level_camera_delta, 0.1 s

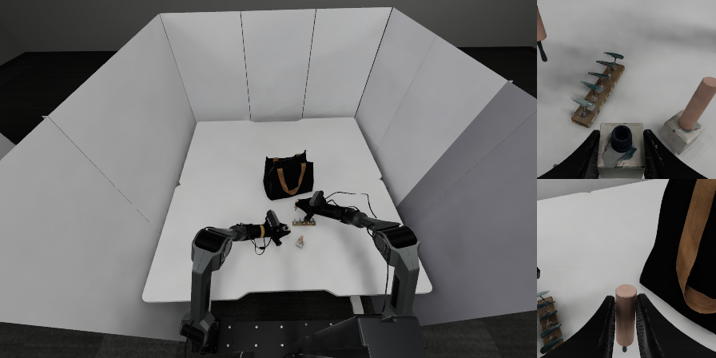R 126 821 523, -81 33 48, 51 1 86, 13. L 66 898 432, 84 47 28, 35 -6 -94, 27. Camera 963, -1 78 63, 100 2 0

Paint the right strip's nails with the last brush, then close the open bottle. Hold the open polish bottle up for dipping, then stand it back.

R491500494500500501487 L482507442503487502473
